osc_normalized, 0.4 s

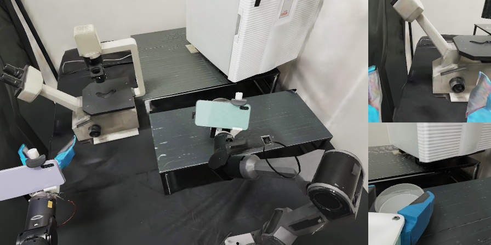R 416 -283 182, 87 -45 -21, -46 -89 -1, 90. L 425 282 203, 100 -4 -8, -4 -100 1, 109. Camera -115 31 776, 63 -20 -75, -31 -95 -1

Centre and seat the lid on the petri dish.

[0.007, -0.004, -0.005, 0.002, -0.003, -0.003, -0.29, -0.003, 0.000, 0.000, 0.003, 0.002, 0.007, -0.60]
